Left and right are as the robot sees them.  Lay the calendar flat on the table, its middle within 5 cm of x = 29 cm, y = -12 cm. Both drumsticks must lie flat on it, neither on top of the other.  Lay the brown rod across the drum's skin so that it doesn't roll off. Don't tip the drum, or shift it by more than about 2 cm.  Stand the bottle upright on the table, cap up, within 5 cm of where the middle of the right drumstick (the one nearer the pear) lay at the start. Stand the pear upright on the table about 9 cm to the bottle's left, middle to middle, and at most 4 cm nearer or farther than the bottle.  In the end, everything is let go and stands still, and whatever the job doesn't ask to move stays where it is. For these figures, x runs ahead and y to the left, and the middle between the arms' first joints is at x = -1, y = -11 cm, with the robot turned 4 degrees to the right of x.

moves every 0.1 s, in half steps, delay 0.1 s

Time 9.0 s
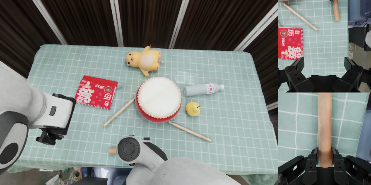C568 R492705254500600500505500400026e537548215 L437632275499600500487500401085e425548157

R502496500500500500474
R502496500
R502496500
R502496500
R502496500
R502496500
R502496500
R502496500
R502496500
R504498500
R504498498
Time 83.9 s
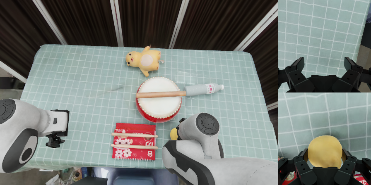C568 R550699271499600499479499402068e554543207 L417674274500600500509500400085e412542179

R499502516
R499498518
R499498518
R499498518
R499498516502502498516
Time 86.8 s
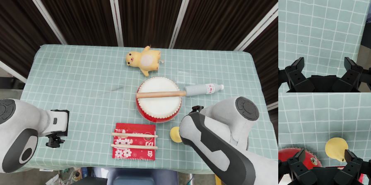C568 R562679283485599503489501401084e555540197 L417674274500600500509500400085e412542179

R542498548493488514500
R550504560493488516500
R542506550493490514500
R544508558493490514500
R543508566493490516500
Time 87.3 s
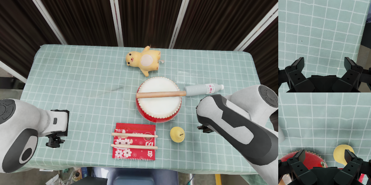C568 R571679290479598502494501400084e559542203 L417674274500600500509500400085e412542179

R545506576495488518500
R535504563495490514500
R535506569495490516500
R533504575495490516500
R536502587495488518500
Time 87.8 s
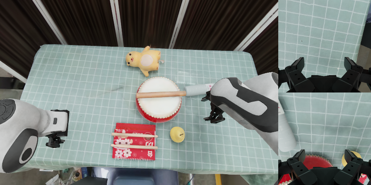C568 R579680301472596500500500400084e564546214 L417674274500600500509500400085e412542179

R529502571495490514500
R529504575495490516500
R525504579495490516500
R528502591495488518500
R521500575495490514500
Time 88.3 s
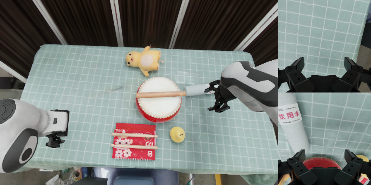C568 R586681315464593499505500400084e570554225 L417674274500600500509500400085e412542179

R521504577497490514500
R519508575497490514500
R517506573497490514500
R515506569495490514500
R510502558494492512500
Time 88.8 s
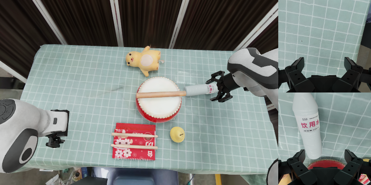C568 R590683326460592497509501400084e575562234 L417674274500600500509500400085e412542179

R506506546494494510500
R503506536496494510500
R501506528496494508500
R499504524496494508500
R499502520496496506500
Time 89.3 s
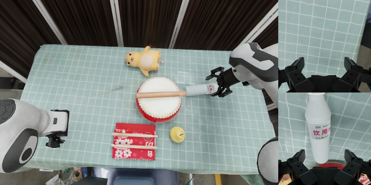C568 R593687333457590496512501401084e578570240 L417674274500600500509500400085e412542179

R497500520496496506500
R497500518496496506500
R497496516496496506500
R496492510496496506500
R494488508496496506500
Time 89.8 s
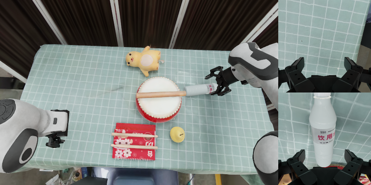C568 R593690335456590496513502401084e580573242 L417674274500600500509500400085e412542179

R494486504496496506500
R492484504496498504500
R492484502496498504500
R494486502
R496490502
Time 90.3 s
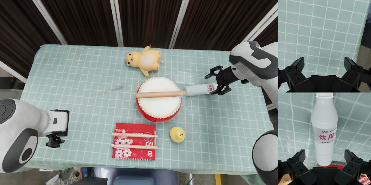C568 R593689336454589495514501401084e580574243 L417674274500600500509500400085e412542179

hold
hold
R500504498
hold
hold
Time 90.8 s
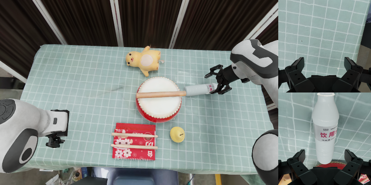C568 R593688336453588494514501401084e580575243 L417674274500600500509500400085e412542179

hold
hold
hold
R504520500
R508540500
R508540502
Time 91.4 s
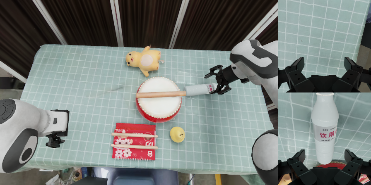C568 R592689336453588493514500401084e581575243 L417674274500600500509500400085e412542179

R508546504
R510548508
R508536510
R508536512
R506534512506498498500
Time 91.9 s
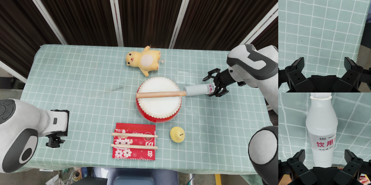C568 R593696335452588492513498401084e582578245 L417674274500600500509500400085e412542179

R506532510506498498500
R506526510506498498500
R508526510506498498500
R508524510506498498500
R508526510506496498500
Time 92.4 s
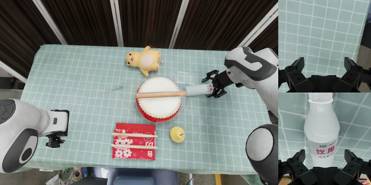C568 R593700335452587492512497401084e582581246 L417674274500600500509500400085e412542179

R506528510506496498500
R506524510506496496500
R506518510508498496500
R506512510508498496500
R506508508506496498500
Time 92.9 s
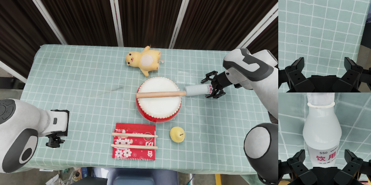C568 R593702335452587492512497401084e583583247 L417674274500600500509500400085e412542179

R506508508506496498500
R506508506506496498500
R506508506506498498500
R502506504504498498460
R500504500502500500460
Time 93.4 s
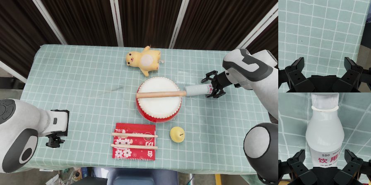C568 R594703336453588493514500401083e583583247 L417674274500600500509500400085e412542179

R498500498500500500460
R498500498500500500460
R500498498500500500460
R498498498500500500460
R498498498500500500460
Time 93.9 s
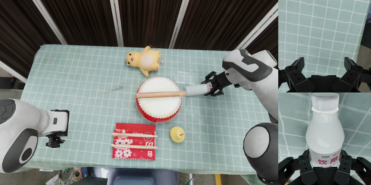C568 R594704336453588494514500401054e583583247 L417674274500600500509500400085e412542179

R498498498500500500460
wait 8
R500484498494506494490
R500470498490512488490
R500448496481522481490
R500426496473530473490
R498408492469534467490
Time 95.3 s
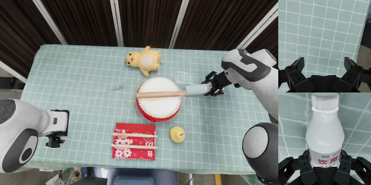C568 R594703336457590492509495400054e581582247 L417674274500600500509500400085e412542179

R493394486469536465490
R491392476467536467490
R491394464465538469490
R492402454465538469490
R492410448465538469490
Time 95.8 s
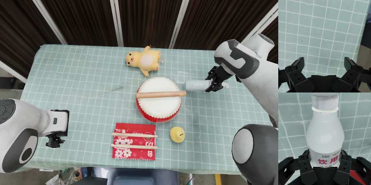C568 R593690336474595482483477404054e572576247 L417674274500600500509500400085e412542179

R490416442465538467490
R487420436465540467490
R483424431465540467490
R483426427465540467490
R481432419465540467490
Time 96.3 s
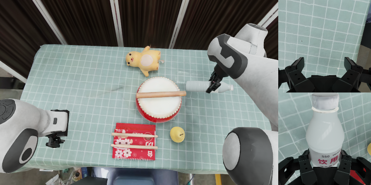C568 R591683330486594469461466415054e565573246 L417674274500600500509500400085e412542179

R481436415465540467490
R478442409465540467490
R476444403465540465490
R476446399467540465490
R474448397467538465490
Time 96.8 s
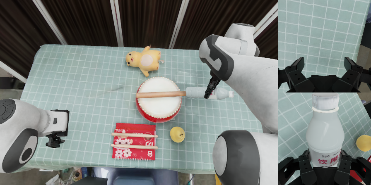C568 R587680319495588453436461433054e560571245 L417674274500600500509500400085e412542179

R474448395467538465490
R474448395467538465490
R474446395467540465490
R474446395467540465490
R474446395465538465490
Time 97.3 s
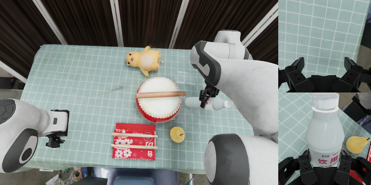C568 R582678304499578438417465457054e555569244 L417674274500600500509500400085e412542179

R474446397464538463490
R474448397464538463490
R474448399466538463490
R472450399466538463490
R470452399465538465490
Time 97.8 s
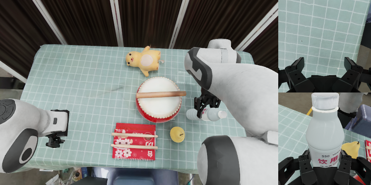C568 R578677290498565424404477482054e552569244 L417674274500600500509500400085e412542179

R468458401467538467490
R468464409469536471490
R471466425475532475490
R475474439479526481490
R480478453483520485490
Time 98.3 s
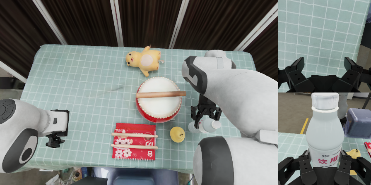C568 R574677277494553416400493502054e550569244 L417674274500600500509500400085e412542179

R482482461484516489490
R483482467486514491490
R485480475488512492490
R487480479490510494490
R489482482492510496490
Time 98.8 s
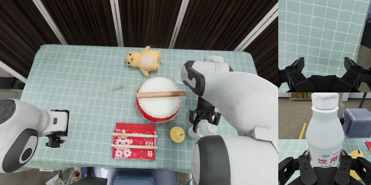C568 R573680273492550414400498507054e550569244 L417674274500600500509500400085e412542179

R489484484492508496490
R489488486494508496490
R489486486494508496490
R489486486494508496490
R489486486494508496490
R489486486494508496490
R489486486494508496490
R491486486494506498490
R494486488494504498490
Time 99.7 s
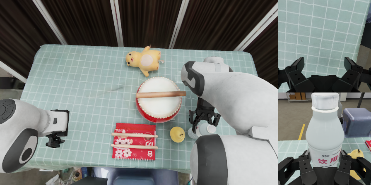C568 R572680272490549413401499511054e549570245 L417674274500600500509500400085e412542179

R496488492
R498488496
R500490500
R502490502
R502492504
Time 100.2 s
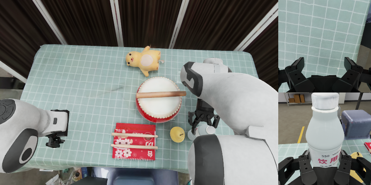C568 R571680270490546412401500512054e548570245 L417674274500600500509500400085e412542179

R502498504
R500506504
R500506504
R500512504
R500518504
R500518504
R500524504
R500528506
R500526506
R502530508
R502536508
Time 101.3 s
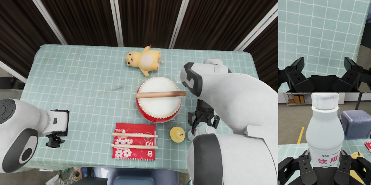C568 R571680270489546412401500512054e548571245 L417674274500600500509500400085e412542179

R502536508
R502540508
R502546508
R502546508
R502552508
R502558508
R502558508
R500500500500500500490
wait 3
R500502500500500500530
R500502500500500500530
R500502500500500500530
R502506504502500500523
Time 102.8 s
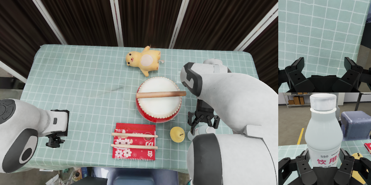C568 R571680269489545411401500513067e548571246 L417674274500600500509500400085e412542179

R502508504502498500513
R502510504
R502510504
R504508504
R506508504
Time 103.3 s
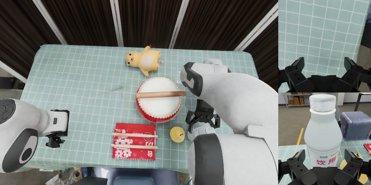C568 R570680269488544411401500513084e549571245 L417674274500600500509500400085e412542179

R506508504
R504508504
R504506502
R502504500
R503494518
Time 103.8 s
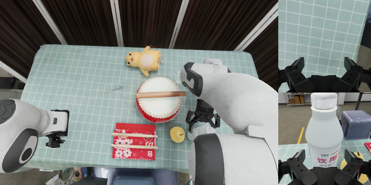C568 R571680270489545412401500512084e549571246 L417674274500600500509500400085e412542179

R505484536
R508470560
R509460574
R509464562
R506468560494502500500
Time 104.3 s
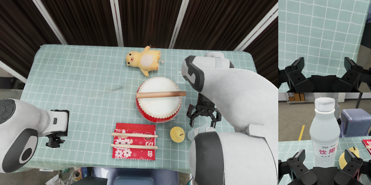C568 R572677278490548413401500512084e550572247 L417674274500600500509500400085e412542179

R506472552492502500500
R504474548492502500500
R502476544492502502500
R497482532492502502500
R497484526492502502500
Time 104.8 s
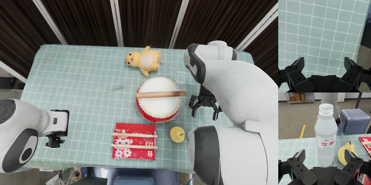C568 R574672287490549413401501512084e551577250 L417674274500600500509500400085e412542179

R495486522492502502500
R495486520492502502500
R495486520494502502500
R495484518494502502500
R493484518494502502500
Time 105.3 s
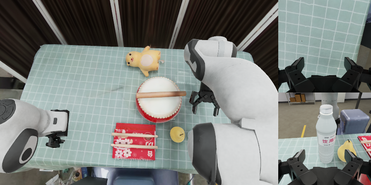C568 R575671291491548413401501511084e552580252 L417674274500600500509500400085e412542179

R493484516494502504500
R492488510494502504500
R492490506494502504500
R492492502494502504500
R490492500494502504500
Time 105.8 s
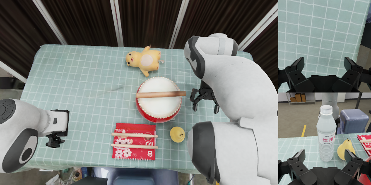C568 R575670293491548413401501511084e553582253 L417674274500600500509500400085e412542179

R490492498494502504500
R490492498494502504500
R492494500494502504500
R492498500
R496500502
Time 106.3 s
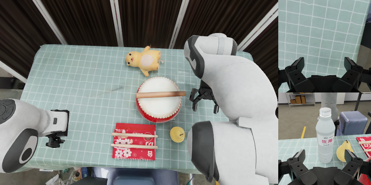C568 R574669293490546412401501512084e553583253 L417674274500600500509500400085e412542179

hold
hold
hold
hold
hold
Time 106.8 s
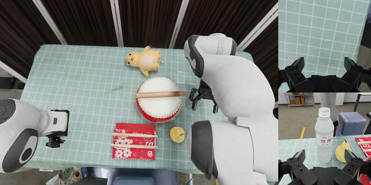C568 R574669293489545411401500512084e553584254 L417674274500600500509500400085e412542179

hold
hold
hold
hold
hold
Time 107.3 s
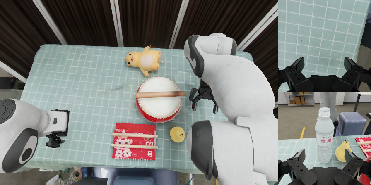C568 R574669293489545411401500512084e553584254 L417674274500600500509500400085e412542179

hold
hold
hold
hold
hold
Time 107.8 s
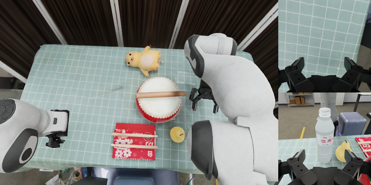C568 R574669293489545411401500512084e553584254 L417674274500600500509500400085e412542179

hold
hold
hold
hold
hold
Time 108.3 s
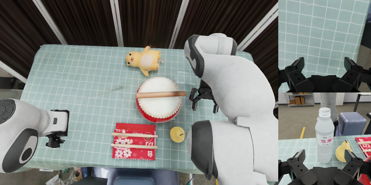C568 R574669293489545411401500512084e553584254 L417674274500600500509500400085e412542179

done
